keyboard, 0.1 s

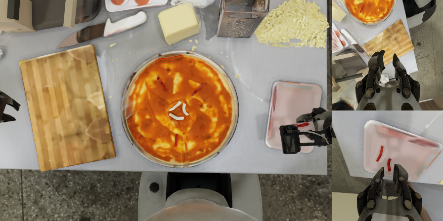R 295 797 -47, -21 98 -3, -14 0 99, 25. L -398 551 -4, 41 90 -15, -34 0 -94, 20. Camera 833, -11 99 -1, 99 11 0

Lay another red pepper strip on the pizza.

R> f4 w1
